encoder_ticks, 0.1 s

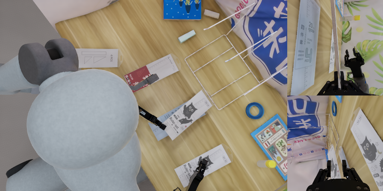R joints -55 26 12 -111 101 28 20, 267 -231 89, 81 51 -28, -23 -15 -96, 25. L joints 39 20 23 -112 -77 29 -9, 205 -42 79, 47 -84 -27, 12 -24 96, 4. Camera 108 -74 1235, 8 14 -99, 88 -47 0
1417,2349,2187,785,3196,2369,2276,25,2492,2273,2310,772,1175,2380,1944,4

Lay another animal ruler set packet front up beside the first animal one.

1417,2349,2187,785,3196,2369,2276,26,2459,2253,2351,790,1198,2407,1968,0
